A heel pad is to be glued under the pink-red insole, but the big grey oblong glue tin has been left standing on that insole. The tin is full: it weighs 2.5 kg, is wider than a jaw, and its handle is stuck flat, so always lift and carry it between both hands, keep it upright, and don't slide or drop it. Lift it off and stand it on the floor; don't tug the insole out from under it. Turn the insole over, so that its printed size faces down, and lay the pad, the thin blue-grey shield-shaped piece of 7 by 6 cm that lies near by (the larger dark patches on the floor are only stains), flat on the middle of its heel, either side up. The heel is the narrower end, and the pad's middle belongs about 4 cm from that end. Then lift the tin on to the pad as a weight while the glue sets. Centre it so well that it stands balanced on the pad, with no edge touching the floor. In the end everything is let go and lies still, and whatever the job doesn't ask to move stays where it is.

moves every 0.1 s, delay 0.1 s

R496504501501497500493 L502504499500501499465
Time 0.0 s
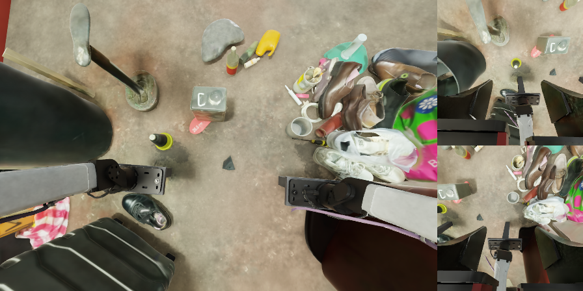C583 R586536297502589546600502493087 L423536308501589546600503492087

R493509503502494499493 L503508499500501498465
R483519506505486498495 L507518497499503496479
R473523509510478496500 L512524495500504494500
R463527513515469495500 L518532494502507491500
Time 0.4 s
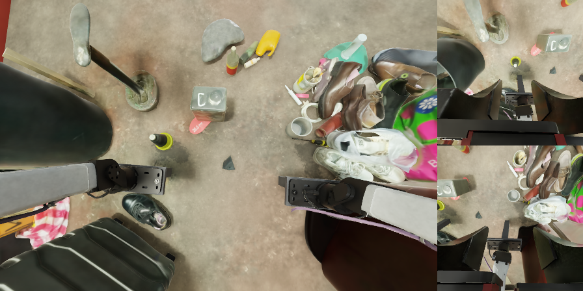C583 R582545297498590543600501501080 L424543308503591542600501491052

R459529520519464495500 L522537494504509489500
R457531525521461496500 L525542496504510487500
R457532529522459496500 L527544499505511485500
R456531531523459496500 L528546501505512484500
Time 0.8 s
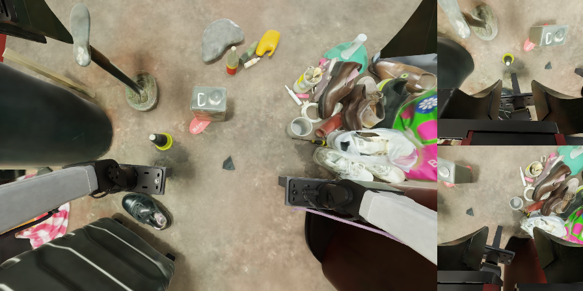C583 R570560299485587548593497536080 L430559303515591538598490486052

R454529531524458496500 L529546501506512484500
R453528531524458497500 L529545502506512484500
R452527530524458497500 L529544502507512484500
R451528530524457498500 L530544502507512484500
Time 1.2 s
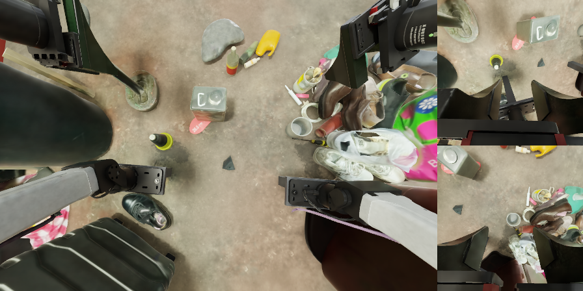C583 R557576304468581549572487568080 L437578300531589533594476478052

R450531530523457498500 L530545501507512483500
R450535529522457498500 L530545502506512483500
R449535527522457498500 L531547502506513483500
R448534526522456499500 L531549502505513483500
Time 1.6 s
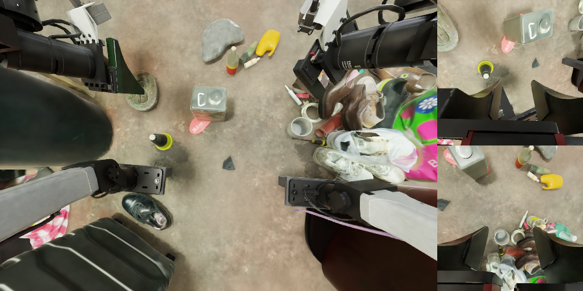C583 R544591309452577543540476588080 L444596298545584530588463471052

R447533526522456499500 L531549500505513482500
R447534524522456499500 L531548501505512482500
R447535521522456499500 L531548502506512482500
R447535520521456500500 L530547503507511483500
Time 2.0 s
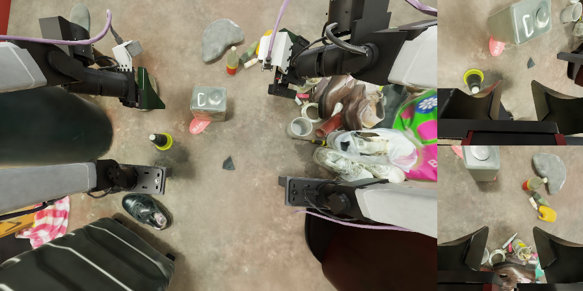C583 R530607314440574530501463593080 L451615295559578522579450465052

R447533521521456500500 L528547504509509483500
R447531524520458503500 L526546507512505483500
R448532523519459505500 L524546509514502484500
R454542516513464509500 L522544514517498485500
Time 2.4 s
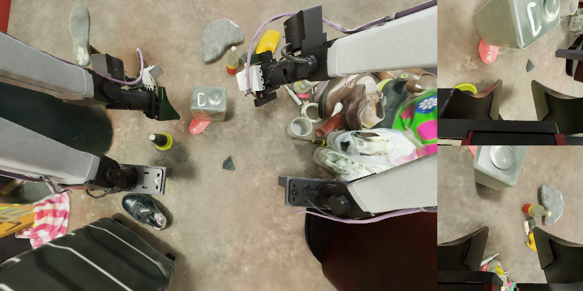C583 R517623319434574513465453581080 L457634292569570520571442460052

R459551508508468512500 L520541519519495486500
R466553501502475516500 L517532521519494487500
R471550497498479518500 L515522523519494489500
R476533497498485516500 L512508525518496490500
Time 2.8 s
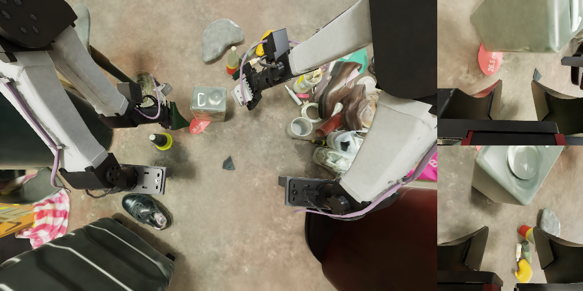C583 R509644320427568496450449570080 L461652292572562531569440460052

R480519499499489514500 L511501522515497491500
R486504498499492511500 L509495518511499493500
R489497500500495509500 L508493512507501494500
R493496498499496507500 L507493505504502495500
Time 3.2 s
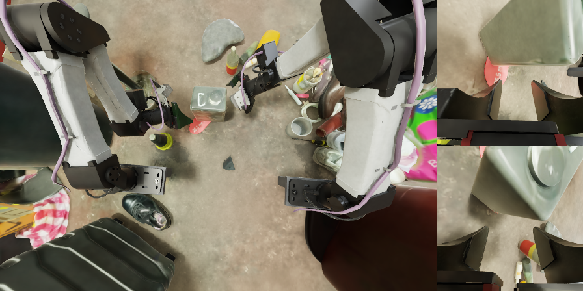C583 R505649320422562491449445566080 L462653298572556541569443456052

R495498496498497506500 L506495500501502495500
R496499496498498505500 L506496497500503496500
R497499496497498504500 L506497496500503496500
R498500497497499503500 L505498496500502496500
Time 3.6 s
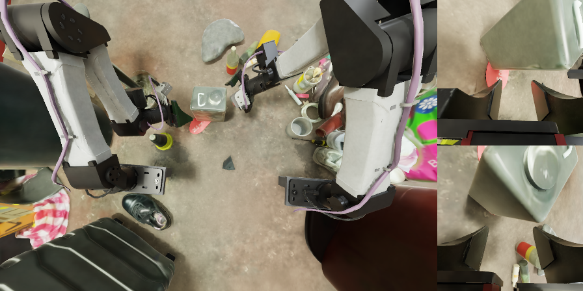C583 R504648320420560490449443565080 L462652299573554542568443454052

R499500498498499502500 L504499496499502497500
R500501497 L502499497
R501502496
R501502497
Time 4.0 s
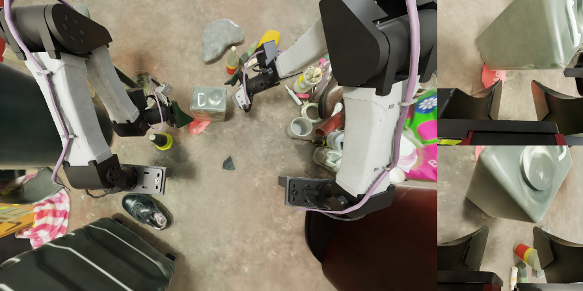C583 R503648320419558489450442564080 L463652298576551540565441453052

R501502497
R501501498
hold
hold
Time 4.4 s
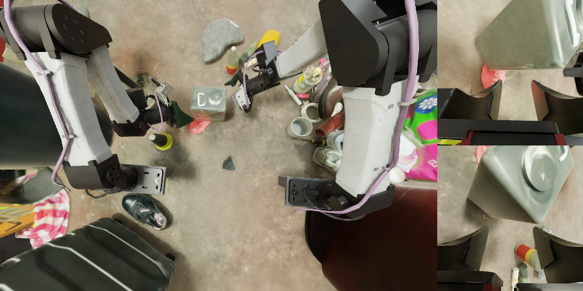C583 R504648320419558488450443565080 L463652298576552540565440453052

hold
hold
L500499502
L500499503
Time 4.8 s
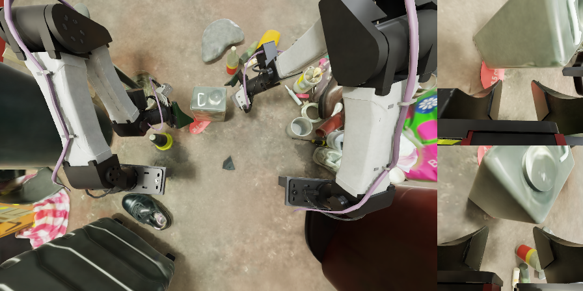C583 R504648320419558488450443565080 L463652297576552539565440454052

L500499503
R493503497 L506502509
R485505493 L513504514
R480507491 L516506517
R476509489 L515507518501497501500
